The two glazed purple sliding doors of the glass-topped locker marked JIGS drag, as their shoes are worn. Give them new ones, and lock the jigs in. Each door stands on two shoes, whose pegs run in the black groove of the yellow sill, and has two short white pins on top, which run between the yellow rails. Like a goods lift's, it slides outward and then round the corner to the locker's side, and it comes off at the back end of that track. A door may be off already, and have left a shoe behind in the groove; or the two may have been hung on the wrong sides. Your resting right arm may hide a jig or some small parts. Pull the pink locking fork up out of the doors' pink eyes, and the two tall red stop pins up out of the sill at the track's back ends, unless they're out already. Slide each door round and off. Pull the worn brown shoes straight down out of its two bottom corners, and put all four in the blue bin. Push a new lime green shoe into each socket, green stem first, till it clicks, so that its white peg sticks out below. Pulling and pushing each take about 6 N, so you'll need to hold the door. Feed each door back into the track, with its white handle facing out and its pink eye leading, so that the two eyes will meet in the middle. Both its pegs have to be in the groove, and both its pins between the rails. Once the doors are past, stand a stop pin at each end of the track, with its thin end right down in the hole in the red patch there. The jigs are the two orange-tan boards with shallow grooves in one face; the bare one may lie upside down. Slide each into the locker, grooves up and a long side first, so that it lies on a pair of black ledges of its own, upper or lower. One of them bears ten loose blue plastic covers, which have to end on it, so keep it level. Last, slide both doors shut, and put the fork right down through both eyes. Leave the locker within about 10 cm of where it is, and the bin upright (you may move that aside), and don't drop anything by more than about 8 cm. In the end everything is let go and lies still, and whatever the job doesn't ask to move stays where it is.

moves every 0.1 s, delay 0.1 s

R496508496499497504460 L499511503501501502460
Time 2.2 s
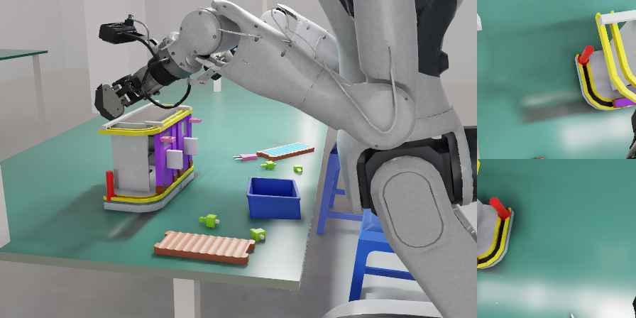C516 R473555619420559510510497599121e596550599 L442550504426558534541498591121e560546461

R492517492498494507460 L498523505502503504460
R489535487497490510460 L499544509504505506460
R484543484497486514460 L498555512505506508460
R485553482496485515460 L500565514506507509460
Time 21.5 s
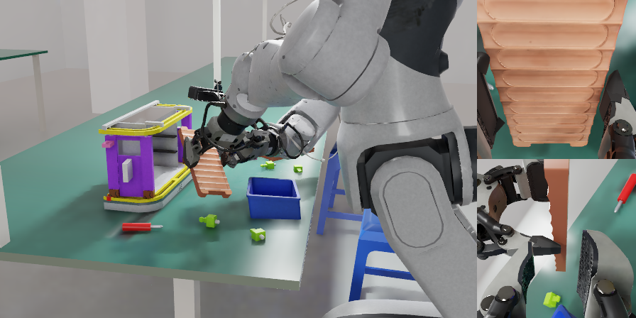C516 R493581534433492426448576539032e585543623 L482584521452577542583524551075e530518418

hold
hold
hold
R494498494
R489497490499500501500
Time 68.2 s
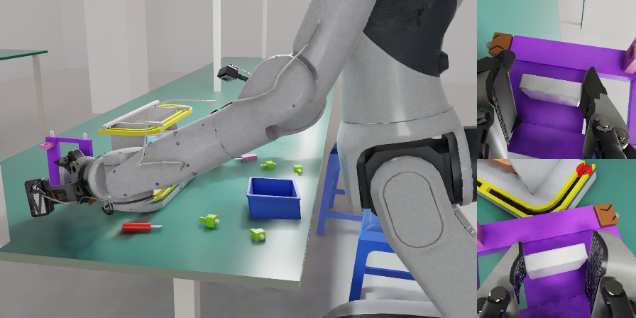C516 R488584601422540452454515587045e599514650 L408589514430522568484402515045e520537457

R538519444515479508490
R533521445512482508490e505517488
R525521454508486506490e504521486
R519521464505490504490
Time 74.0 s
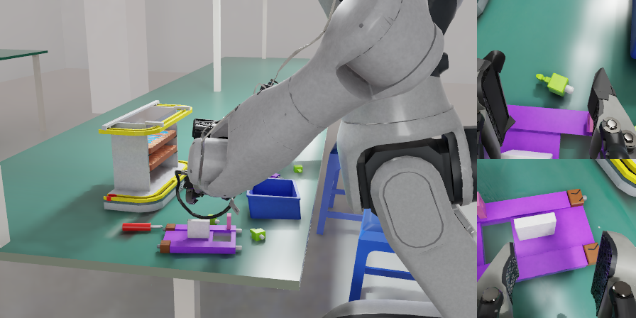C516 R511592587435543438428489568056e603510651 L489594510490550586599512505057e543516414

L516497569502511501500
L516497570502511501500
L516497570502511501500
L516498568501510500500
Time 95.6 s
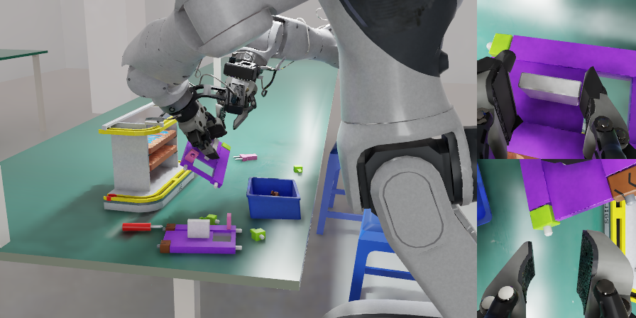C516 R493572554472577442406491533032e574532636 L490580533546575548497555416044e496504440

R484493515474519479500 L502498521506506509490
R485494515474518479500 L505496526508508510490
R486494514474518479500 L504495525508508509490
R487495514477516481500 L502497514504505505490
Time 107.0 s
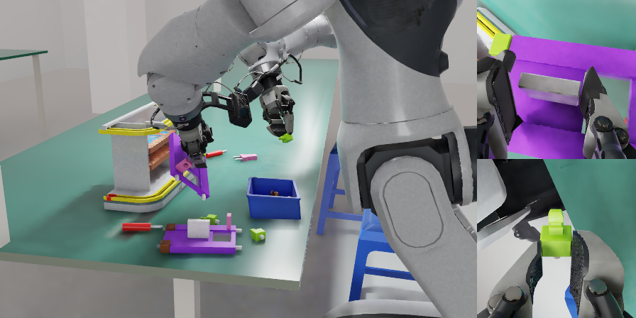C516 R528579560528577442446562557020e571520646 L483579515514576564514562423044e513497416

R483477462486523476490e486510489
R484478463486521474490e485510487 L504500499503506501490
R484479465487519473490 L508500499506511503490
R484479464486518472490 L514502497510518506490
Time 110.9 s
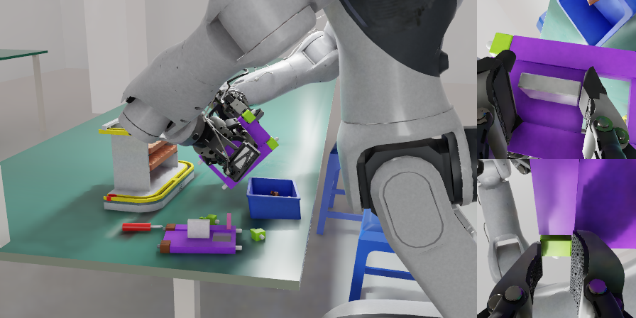C516 R505560521520494402566575509020e558539619 L505578512564548560440580500044e508505425

R494506499e489495499
R494506499 L501499502
R495504500 L502498502
R496504500 L502498503
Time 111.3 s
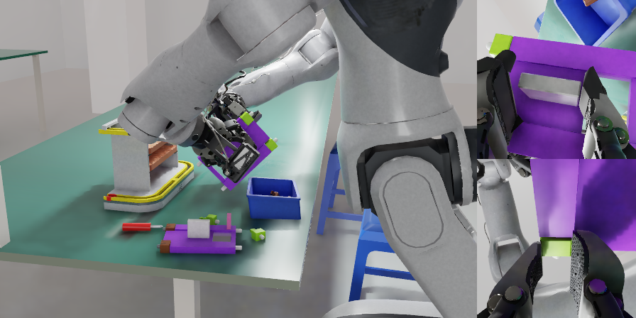C516 R505561520521493403566575509020e556538618 L505579512564549559440580499044e508505425

R496504500 L502498503
R496504501 L502498503
R496503501 L502497503
R497503501 L503497503
R497503501 L503498503
R496503500502501500514 L502497503
R496504500502501500514 L502497503
R498501509501501500512 L500494499499495495490
R502497518 L495493494496489490490
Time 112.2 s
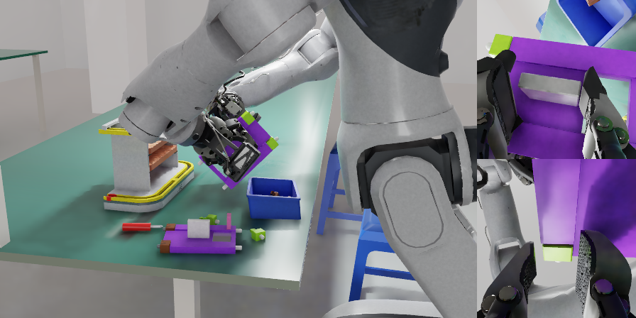C516 R504561521520494402566575509032e556537619 L505577513564546561443582498044e509504424

R503495522 L488491486492481482490
R503496522 L483489482490475477490
R501497513 L479489479490471474490
R500500505e497494507 L478489480492470472490
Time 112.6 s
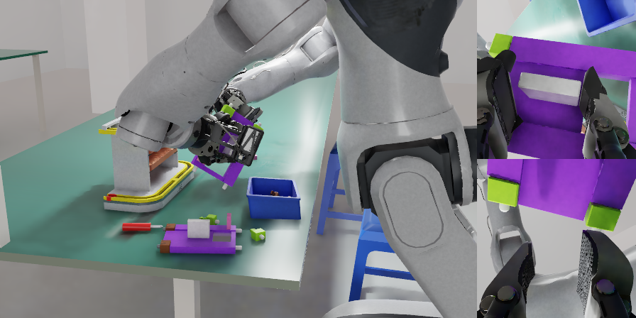C516 R505560529520494402566575509032e558536623 L499571508553535577476593474044e512501419

Re495494505 L476493482495471470490
R501502501 L474496484497472470490
L472501487498473469490
L472504489499474468490
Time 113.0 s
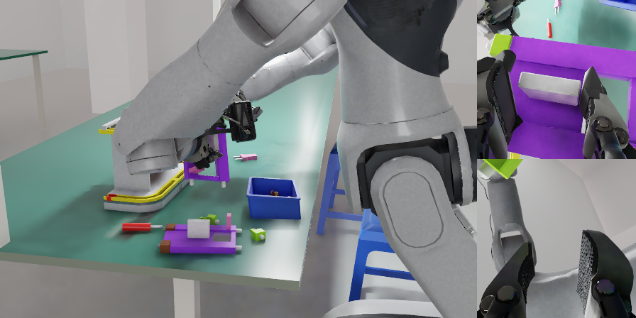C516 R505559529520494402566575509032e557535625 L488568503530520593531591471044e516501416

L470507491501475467490
L468510493503476466490
L464512492504478465490
Re495495504 L462513491504478465490
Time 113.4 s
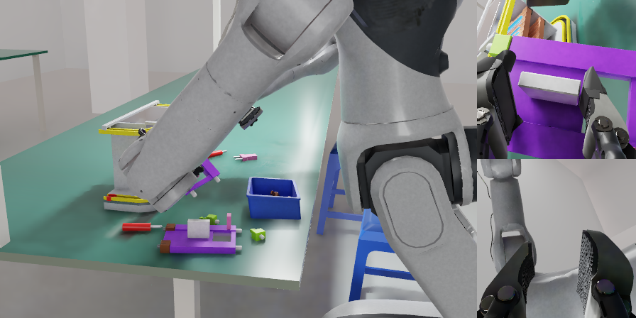C516 R505559529520494402566575509032e557534625 L474571500502509600578562493044e517505417

Re495494504 L456511486505478464490
L454509482505479463490
L450505480506480464490
L449501480509480464490e502509505
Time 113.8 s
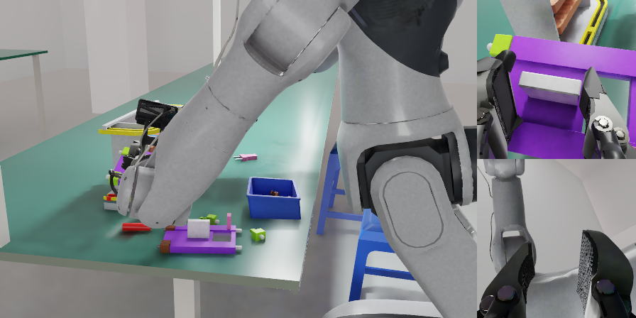C516 R505560529520494402566575509032e556533626 L454574494475508597596511524044e517510420

L450500488511480464490e501510506
L452499495513480465490
L456503508516481464490
L458506517518482464490
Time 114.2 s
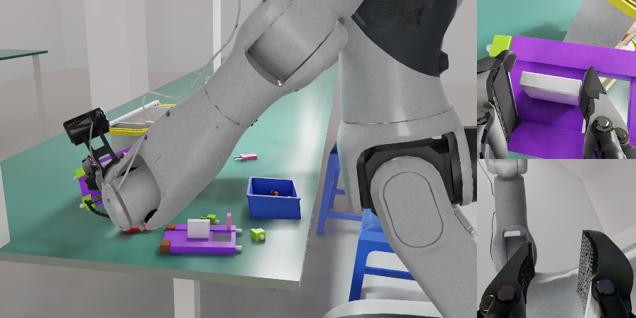C516 R505559529520494402566575509032e556533626 L434576491452511587576455548044e516514424

Re495495503 L461511528522483464490
Re495495503 L461515533525483463490
L462519540526482463490
L462519543527480464490e493528544
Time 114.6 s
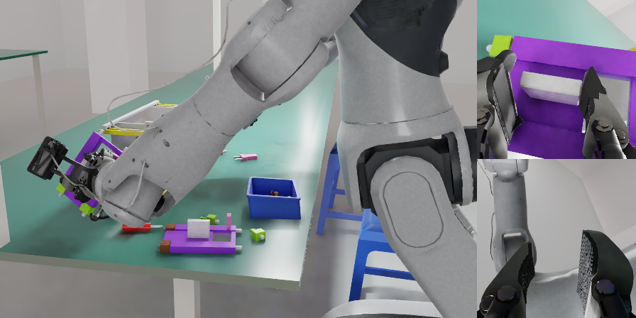C516 R505560529520494402566575509032e555532627 L419584502437515577528413540044e513520434

L469514543524482471490e496525542
L475511539520484477490
L487507529510491487490
L496498525504497496490
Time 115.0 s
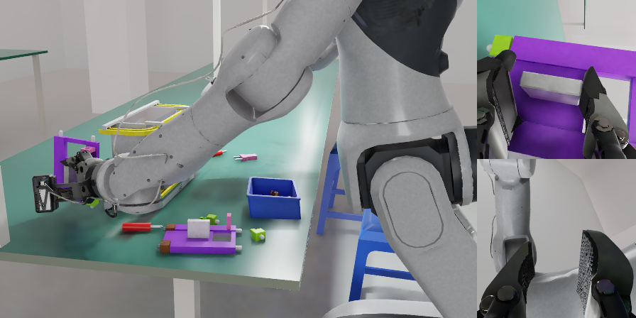C516 R505559529520494402566575509032e555532627 L410590519428519567489402517044e511528448

L498497511
L499497504
L498498499
L498498499
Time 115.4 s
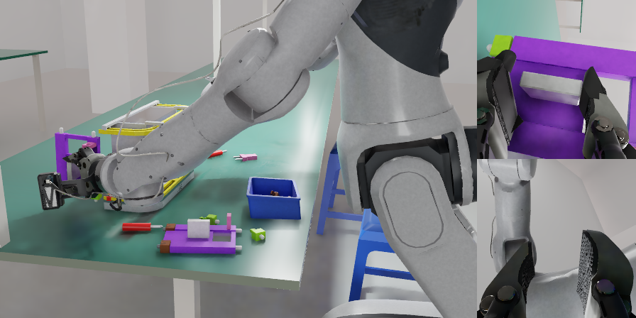C516 R505559529520494402566575509032e555532627 L409589522428519566488402516044e510529451

L498498499
L498498498
L498498499
L499499499
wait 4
L501500502
L502501505501499499490
L503501507
L504501508
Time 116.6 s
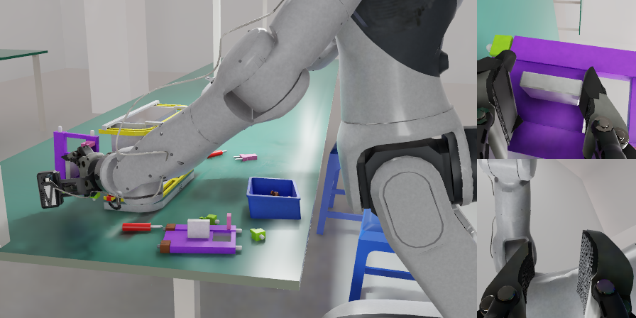C516 R505559529520494402566575509032e555532627 L409589523427519566488402515044e510529451

L504501508
L504502509
L505502509
L505501506
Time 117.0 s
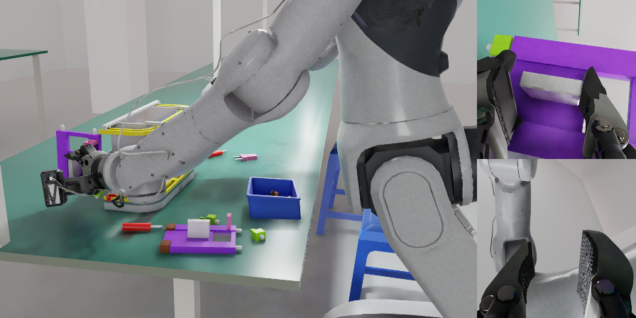C516 R505559529520494402566575509032e555532627 L410589525427519566488402515044e511529451

L505500503
L506501500499500499490
L506501499499500498490
L508501500499501497490
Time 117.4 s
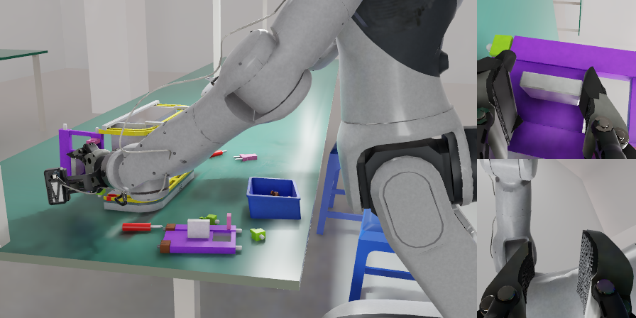C516 R505559529520494402566575509032e555532627 L412588525427520565487402516044e511529450

L508502500
L506502500
L507502500500500498490
L508502499500500497490
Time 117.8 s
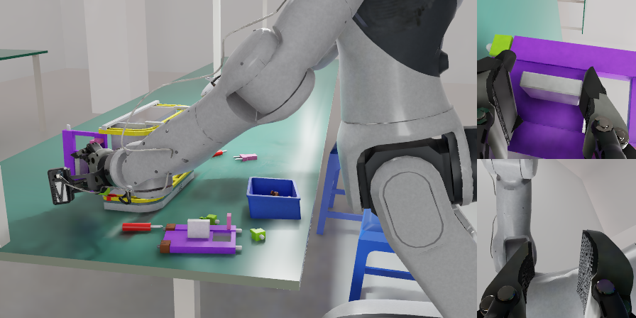C516 R505559529520494402566575509032e555532627 L414588525428522565485402516044e512528447

L506502500
L503501500
hold
hold
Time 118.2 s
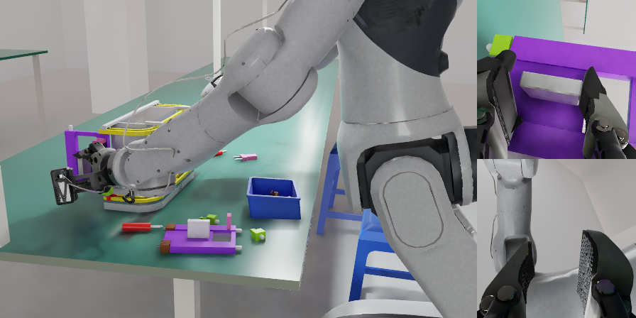C516 R505559529520494402566575509032e555532627 L415589525428523566484403516044e513528445

L501502501
L501502501
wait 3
L503501500
L506500499
L506500499
L506500499
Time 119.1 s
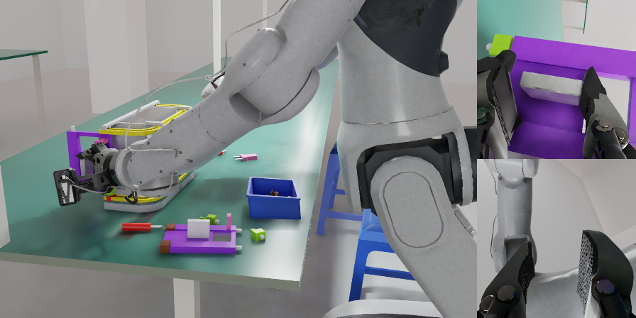C516 R505559529520494402566575509032e555532627 L417589525428523566483403516044e513528444

L507500498
L507500498
L506500498
L506500498
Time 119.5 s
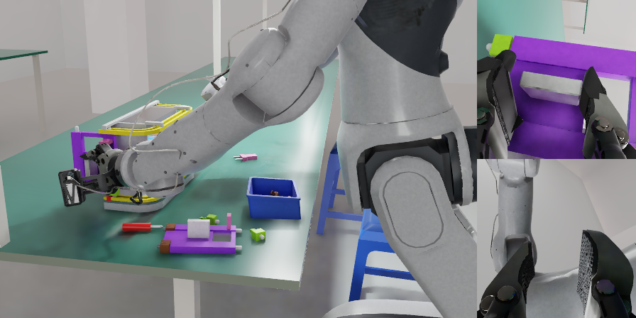C516 R505559529520494402566575509032e555532627 L419589524428523566483403516044e515528442

L506500498
L506500498
L507499499
L506499499
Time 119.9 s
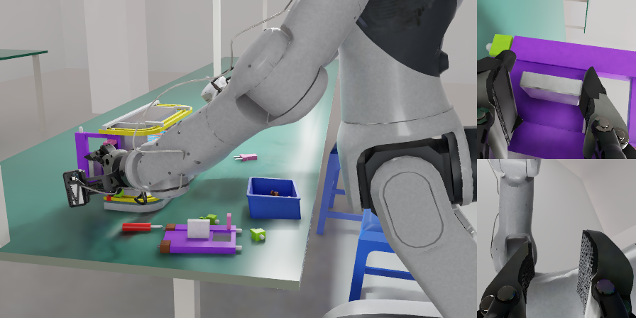C516 R505559529520494402566575509032e555532627 L422589523428524565483403516044e516528441

L506499499
L506499498
L506499498
L506499498
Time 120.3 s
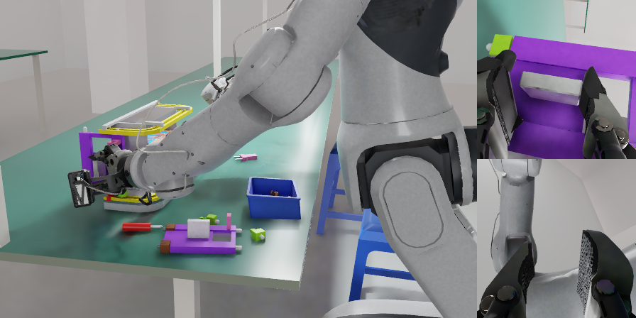C516 R505559529520494402566575509032e555532627 L424589523428524565483403516044e517528439

L507499498
L506499499
L506500499
L506499498
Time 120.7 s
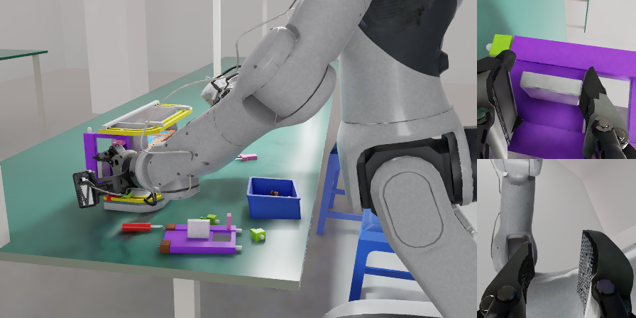C516 R505559529520494402566575509032e555532627 L426589522428524565483403516044e518527437

L507499498
L506499498
L507499499
L506499499
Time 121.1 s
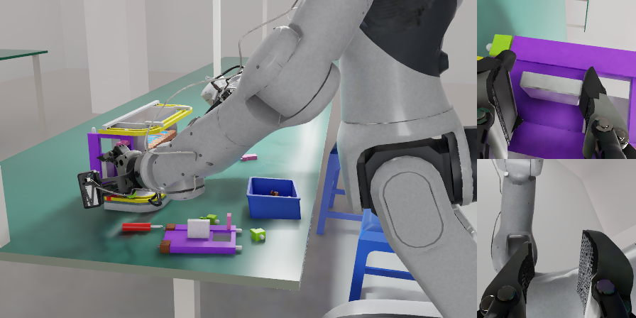C516 R505559529520494402566575509032e555532627 L429589522428524565483403516044e519527436

L503499499
hold
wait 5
L502500500
L504500499
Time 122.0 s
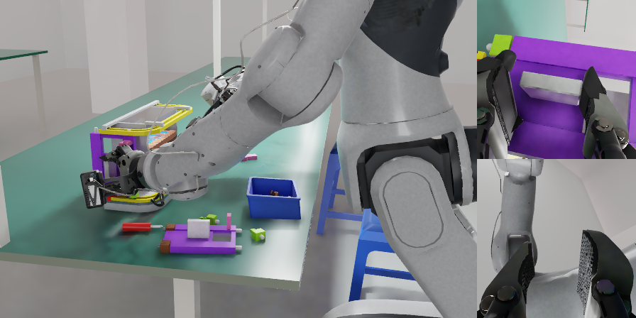C516 R505559529520494402566575509032e555532627 L430589521428523566483403516044e520527435

L506500498
L506500498
L506501498
L506501498
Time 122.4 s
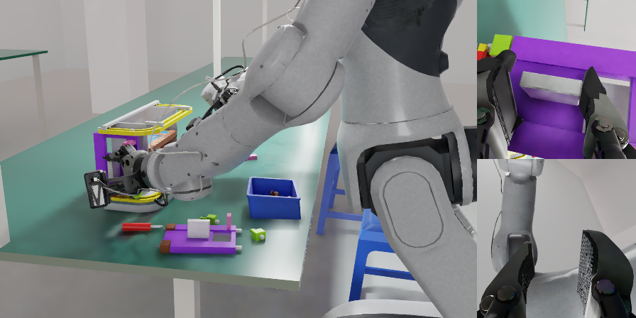C516 R505559529520494402566575509032e555532627 L432589521428523566483403516044e520526433

L506501498501499500490
L507500499501498500490
L505501500
L505501500500498500490
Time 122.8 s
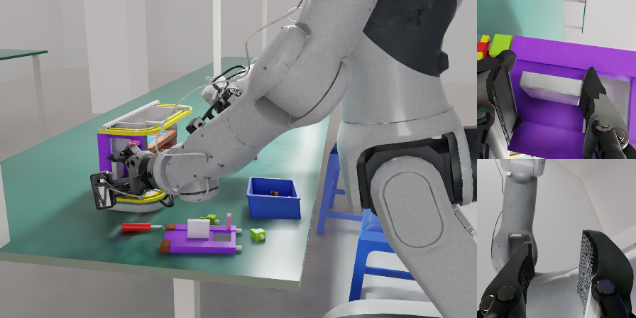C516 R505559529520494402566575509032e555532627 L434589520427522565483403515044e522527433

L505501499499497500490
L507501499500497500490
L506501499500497500490
L506501500500496499490
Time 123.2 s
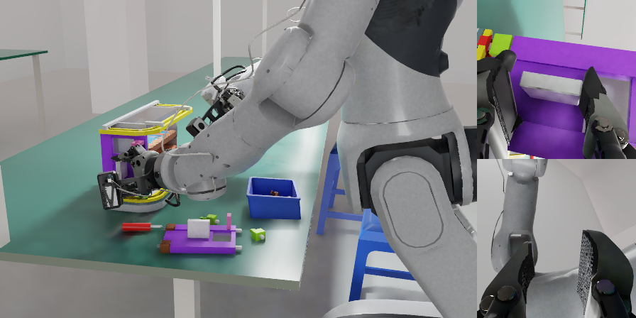C516 R505559529520494402566575509032e555532627 L436589520424522561483402514044e523527432

L505501500500496499490
L505501500500497500490
L505501500500497500490
L503501500
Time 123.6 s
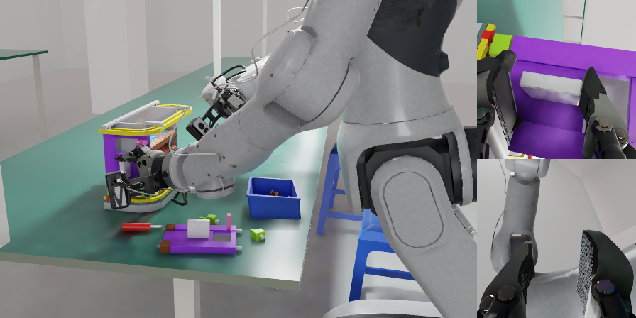C516 R505559529520494402566575509032e555532627 L438589520421522558482403513044e524528432

hold
hold
hold
R503504494501499508527 L500501500500499500515
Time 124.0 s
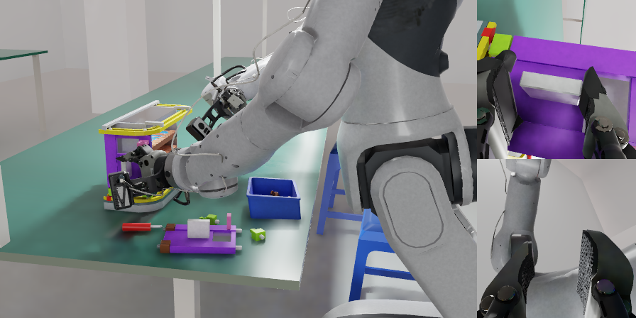C516 R505559529520494402566575509032e554532627 L439589520421522557482403513044e525528432

R506508488502498515527 L500500500500500500515
R510512477503495525518 L506498491500500500513
R512517470504494534500 L511496481
R508518466505494539500 L511488472499507499500
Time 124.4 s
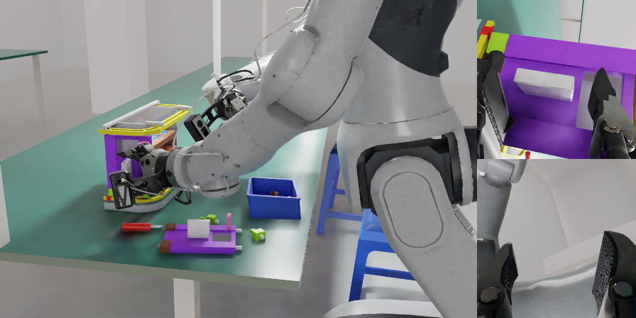C516 R508566521524508403535592516059e552532625 L441588517421522557482402513058e525524428

R504520466505493541500 L509479468499515499500
R498519467505493542500 L499473469499518501500
R494519468505493542500e492505483 L495472475499519501500
R490518469505493541500e493506482 L492477481500514501500
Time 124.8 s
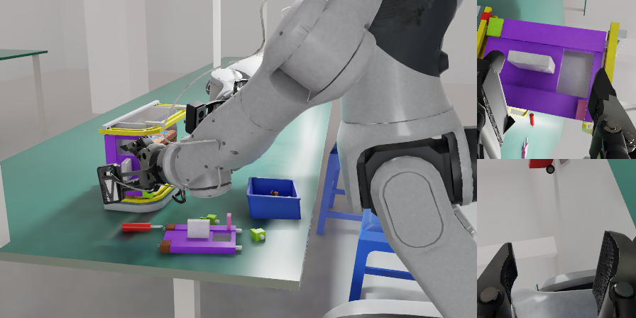C516 R507576509521532408472593526059e548532620 L443578507439523576485403517058e525514418

R487518468504493541500 L492485484499509501500
R486519469505493542500 L497494493499505500500
R484520470505493542500 L497497496
R480519472505493541500 L499500499
